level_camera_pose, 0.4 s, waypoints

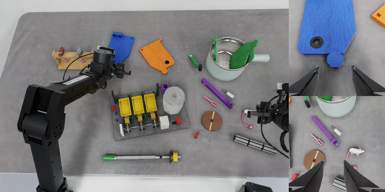R 333 651 252, -9 80 60, 99 12 -1, 26. L -149 836 521, 16 72 68, 97 0 -23, 41. Camera 866, -3 91 41, 100 3 0
R583663313491580560599512499026 L463709380516572568597500477041

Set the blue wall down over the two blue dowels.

L464713386516571569597500477040
